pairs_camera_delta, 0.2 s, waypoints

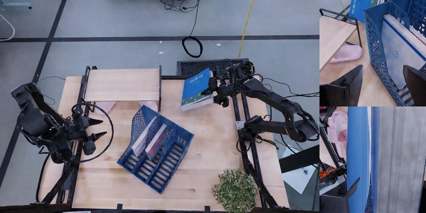R 232 -50 998, -77 22 60, 59 62 52, 44. L -224 83 763, 74 -9 66, 44 82 -38, 43. Camera 1041, -3 -42 -91

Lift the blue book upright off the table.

R: position x=-9 y=+5 z=-8 rotation rx=-0.1 ry=+6.5 rz=-1.0 grip=-44 | L: position x=+0 y=+0 z=+0 grip=+1
